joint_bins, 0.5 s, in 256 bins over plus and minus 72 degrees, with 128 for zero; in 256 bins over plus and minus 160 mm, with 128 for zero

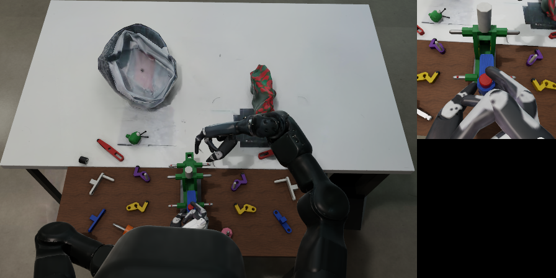R joints -74 -25 53 45 21 -14 57, 484 -7 186, -74 62 -26, 64 76 0, 32, tips -75 87 152, -81 139 161, -83 101 130, -110 121 131, -96 103 84. L joints -47 28 -82 -45 119 -8 -62, 348 15 141, 71 7 -71, 10 -99 1, 22, tips 65 98 154, 69 143 159, 74 111 130, 101 133 132, 88 112 84. Camera 28 -40 1102, 49 2 -87, 5 -100 1

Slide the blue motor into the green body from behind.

127 127 132 128 132 127 126 120 128 128 128 128 128 128 128 128 128 128 128 128 128 128 128 128 128 129 128 127 128 128 0 128 128 128 128 128 128 128 128 128 128 128 128 128 128 128
